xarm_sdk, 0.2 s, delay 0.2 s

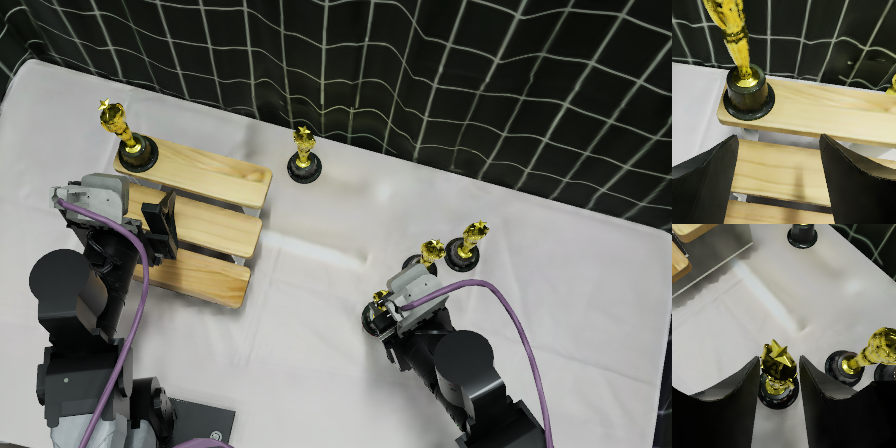R 203 -34 129, 63 66 -40, 72 -69 -1, 29. L 261 272 177, 97 5 -25, 7 -100 5, 61. Camera 55 -5 1057, 24 5 -97, 21 -98 0
right.set_servo_cartesian([202.5, -34.3, 129.0, -178.9, -66.3, 45.3])
right.set_gripper_position(287)
left.set_servo_cartesian([261.1, 272.5, 176.7, 167.7, -75.4, 15.7])
left.set_gripper_position(597)

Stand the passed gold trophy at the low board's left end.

right.set_servo_cartesian([177.4, -26.2, 179.1, -179.2, -68.7, 63.3])
right.set_gripper_position(0)
left.set_servo_cartesian([217.5, 180.1, 182.3, 174.5, -77.0, -20.3])
left.set_gripper_position(662)
